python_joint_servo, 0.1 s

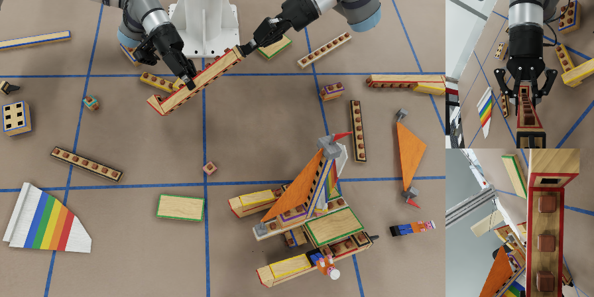R joints 3 -64 91 -13 34 152, 374 -34 171, 84 47 -27, -48 40 -78, 32. L joints -26 -99 -117 -153 -100 -304, 338 107 270, 24 -78 -58, -48 42 -77, 6. Camera 851 -9 816, -41 6 -91, 5 100 5
right.servo_j([0.045, -1.123, 1.587, -0.233, 0.602, 2.645])
right.gripper.move(0.032)
left.servo_j([-0.450, -1.731, -2.050, -2.674, -1.748, -5.301])
left.gripper.move(0.006)

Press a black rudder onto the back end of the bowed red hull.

right.servo_j([0.045, -1.123, 1.587, -0.234, 0.602, 2.645])
right.gripper.move(0.000)
left.servo_j([-0.448, -1.737, -2.044, -2.674, -1.747, -5.302])
left.gripper.move(0.000)
